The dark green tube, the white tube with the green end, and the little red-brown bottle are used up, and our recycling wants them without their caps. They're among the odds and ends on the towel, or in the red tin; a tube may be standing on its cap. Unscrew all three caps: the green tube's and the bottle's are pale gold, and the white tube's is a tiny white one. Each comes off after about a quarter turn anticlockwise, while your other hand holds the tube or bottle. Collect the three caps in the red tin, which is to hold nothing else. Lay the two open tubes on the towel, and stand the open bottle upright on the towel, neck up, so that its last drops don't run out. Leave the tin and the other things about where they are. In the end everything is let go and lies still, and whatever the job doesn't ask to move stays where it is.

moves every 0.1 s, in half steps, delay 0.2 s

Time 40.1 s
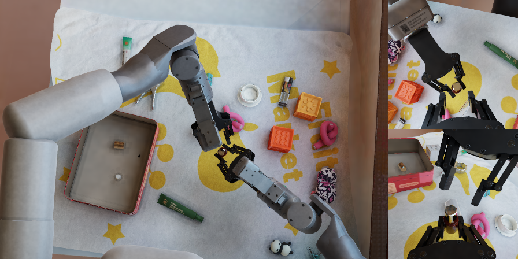C579 R514810302433540562560481578021e604745206 L513796302529580447406515471037e435708293

L497502505
L499500504
hold
hold
hold
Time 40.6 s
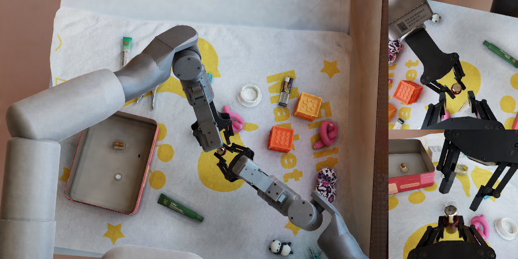C579 R514810302433540562560480578021e605745207 L513797302529580447405515471037e436707293

L502512493
L507522486500500498500
L505526480
L502522483
L501516487
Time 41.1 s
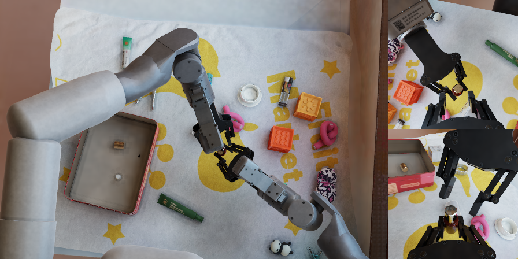C579 R514810302433540562559480578021e605745207 L514799300530580448406516471037e437708293

L501516489
L502512491
L500510492498500500488
L500508492498500500488
L500506494500500500467
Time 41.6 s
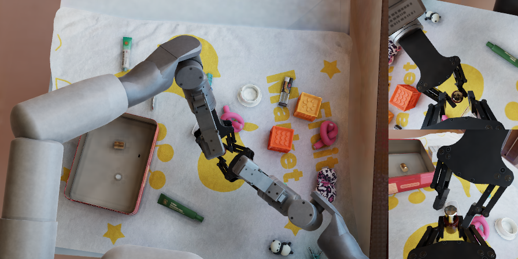C579 R514810302433540562559480578021e605745207 L515802298530579447406516471034e437710293

L499504496500500500473
L500502498500500500485
L500500498498500500486
R500500502500510502490 L500500498497484497486
R500500502501520504490 L500500500497468495490
